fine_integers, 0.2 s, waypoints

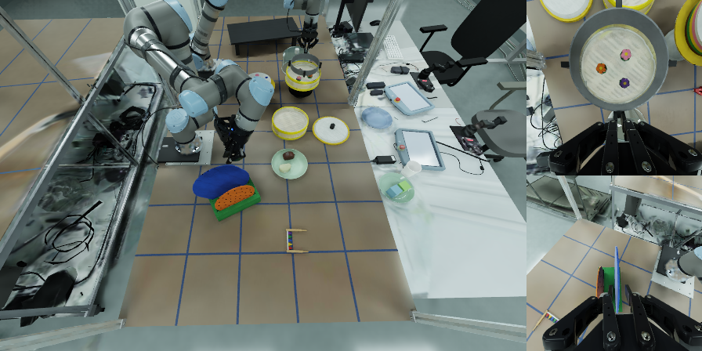R 285 -666 326, -46 -21 -86, -44 90 2, 30. L 703 200 229, 0 1 -100, -99 14 0, 10. Camera 424 -1125 998, 0 49 -87, 100 -1 -1
28529,-66561,32558,5971,-25536,1384,2991,70301,19972,22913,-20605,23647,52,1029

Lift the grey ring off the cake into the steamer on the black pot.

28520,-66577,32583,6005,-25546,1372,2942,70231,19743,20793,-20528,23778,109,5
